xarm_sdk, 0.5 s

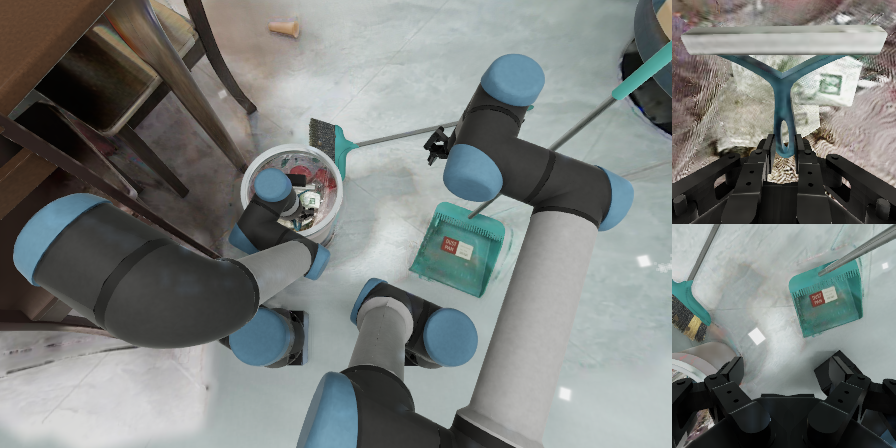R 327 -202 459, 0 1 -100, -67 -74 -1, 85. L 337 162 148, 7 -6 -100, -8 -100 5, 19. Camera -5 29 1139, 31 1 -95, 0 -100 -1
right.set_servo_cartesian([326.8, -201.6, 459.4, -179.6, 0.1, -42.3])
right.set_gripper_position(849)
left.set_servo_cartesian([337.3, 162.4, 148.4, 177.0, -4.3, -4.5])
left.set_gripper_position(189)

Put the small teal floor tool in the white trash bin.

right.set_servo_cartesian([326.7, -201.6, 459.3, -179.6, 0.1, -42.3])
left.set_servo_cartesian([336.5, 163.0, 150.3, 177.1, -4.2, -4.5])
left.set_gripper_position(417)
